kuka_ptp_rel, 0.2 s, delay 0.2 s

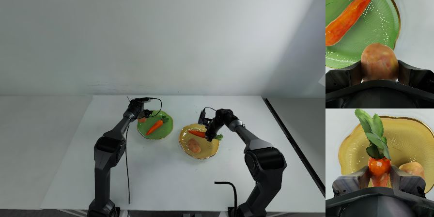R joints 10 106 -80 6 59 -62, 385 -211 97, 14 10 -99, -93 36 -10, 34. L joints -13 123 -106 8 52 -25, 519 191 103, 42 3 -91, -12 99 -2, 55. Camera -89 42 851, 67 1 -74, 1 -100 -1

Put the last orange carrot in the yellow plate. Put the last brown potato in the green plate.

R: PTP_REL {A1 0.60, A2 1.81, A3 1.21, A4 -0.40, A5 -2.92, A6 0.37}
R: GRIP(0.0)
L: PTP_REL {A1 0.01, A2 2.67, A3 -0.05, A4 -0.80, A5 -2.63, A6 1.70}
L: GRIP(14.0)
